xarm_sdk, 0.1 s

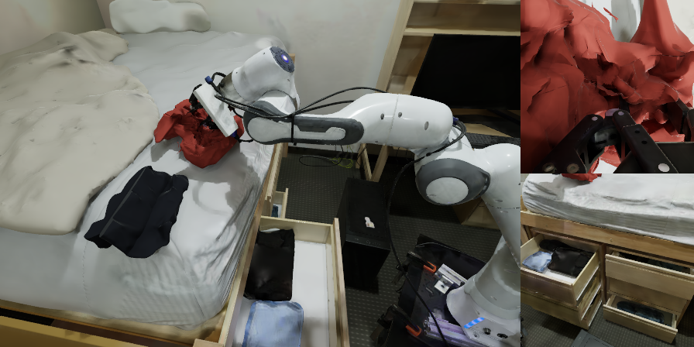R 917 183 87, 78 16 -60, 59 11 80, 41. Camera 340 667 484, 43 -62 -65, -82 -57 0
arm.set_servo_cartesian([917.4, 183.1, 86.5, 127.2, -0.4, 101.3])
arm.set_gripper_position(392)

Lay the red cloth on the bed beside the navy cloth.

arm.set_servo_cartesian([917.4, 183.2, 86.7, 127.2, -0.4, 101.3])
arm.set_gripper_position(15)
